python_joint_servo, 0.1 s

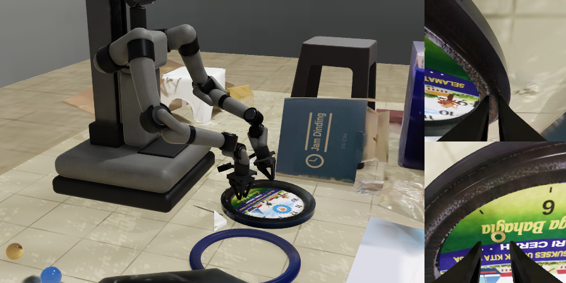R joints -25 22 -57 -84 -66 -14 -70, 396 -18 47, 3 -2 -100, 42 91 0, 28. L joints -9 32 -29 -96 -114 -48 -40, 463 159 58, 39 -1 -92, 0 100 -1, 9. Camera 894 -1642 881, -33 88 -34, 93 35 0
right.servo_j([-0.428, 0.391, -1.000, -1.459, -1.146, -0.252, -1.224])
right.gripper.move(0.028)
left.servo_j([-0.154, 0.561, -0.503, -1.677, -1.985, -0.841, -0.693])
left.gripper.move(0.009)

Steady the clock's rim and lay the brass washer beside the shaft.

right.servo_j([-0.426, 0.380, -1.000, -1.447, -1.154, -0.258, -1.217])
left.servo_j([-0.146, 0.564, -0.504, -1.673, -1.983, -0.841, -0.700])
